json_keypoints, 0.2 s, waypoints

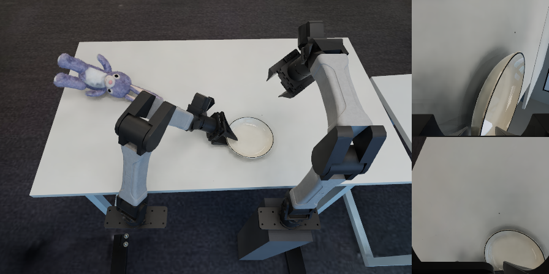R 372 -199 234, 48 5 -88, -68 -61 -41, 63. L 283 -74 26, 7 -81 -58, 11 -57 81, 38. Camera -184 33 846, 51 -1 -86, 1 -100 1
{"right": {"points": [314.5, -205.5, 338.7, 400.2, -174.1, 250.5, 344.0, -224.7, 216.7]}, "left": {"points": [274.1, 23.2, 95.5, 286.0, -90.7, 49.6, 280.0, -57.9, 2.6]}}

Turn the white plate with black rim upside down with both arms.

{"right": {"points": [314.5, -205.3, 338.7, 400.2, -174.1, 250.4, 344.1, -224.8, 216.8]}, "left": {"points": [282.9, 18.4, 100.9, 298.3, -95.1, 55.2, 293.3, -62.5, 8.4]}}
